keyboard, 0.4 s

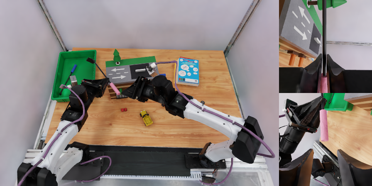R -55 682 402, -80 31 51, 50 82 28, 44. L -164 706 489, 26 19 95, 17 -97 15, 5. Camera 960, 0 86 51, 100 0 0

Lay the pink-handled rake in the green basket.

L> a56 r11 w17 i8 q2 j25 x5
